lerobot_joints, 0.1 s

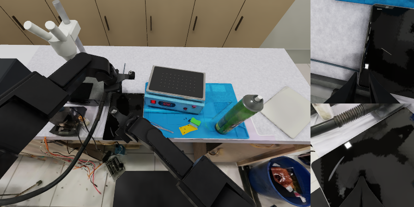R joints -6 -7 43 -79 1 10 49, 436 162 21, 37 52 -76, 81 -59 0, 0. L joints 43 -26 -46 58 19 -60 -53, 609 193 46, 12 -17 -98, -99 -14 -10, 20. Torso joints 20. Base. Camera 218 24 587, 50 0 -86, 0 -100 0
{"right_j1.pos": -6.3, "right_j2.pos": -7.3, "right_j3.pos": 43.3, "right_j4.pos": -79.4, "right_j5.pos": 0.9, "right_j6.pos": 10.3, "right_j7.pos": 48.9, "right_grip.pos": 0, "left_j1.pos": 42.9, "left_j2.pos": -25.5, "left_j3.pos": -45.8, "left_j4.pos": 58.1, "left_j5.pos": 19.3, "left_j6.pos": -59.8, "left_j7.pos": -52.5, "left_grip.pos": 20, "t1.pos": 20.0, "forward.pos": 0.0, "left.pos": 0.0, "turn_left.pos": 0.0}

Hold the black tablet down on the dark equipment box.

{"right_j1.pos": -6.9, "right_j2.pos": -6.8, "right_j3.pos": 44.6, "right_j4.pos": -79.3, "right_j5.pos": 0.1, "right_j6.pos": 9.2, "right_j7.pos": 48.9, "right_grip.pos": 0, "left_j1.pos": 42.9, "left_j2.pos": -25.5, "left_j3.pos": -45.8, "left_j4.pos": 57.9, "left_j5.pos": 19.3, "left_j6.pos": -59.8, "left_j7.pos": -52.5, "left_grip.pos": 20, "t1.pos": 20.0, "forward.pos": -0.2, "left.pos": -0.1, "turn_left.pos": 0.0}
